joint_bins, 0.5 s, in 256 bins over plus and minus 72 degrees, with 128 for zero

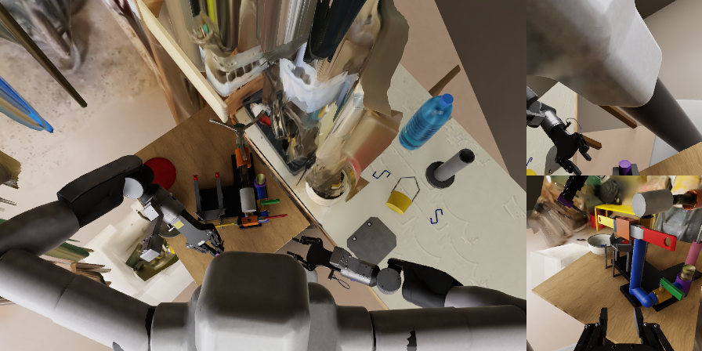R joints 31 83 -101 -119 31 -36 2, 202 -87 71, 34 91 -26, 94 -35 0, 31. L joints -109 67 139 -113 -21 -60 -46, 175 114 170, -52 -69 -51, -38 72 -59, 13. Camera 46 10 1223, 30 -1 -95, 3 -100 1

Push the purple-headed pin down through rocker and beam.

128 128 128 128 128 128 128 114 147 143 123 127 92 130 129 0
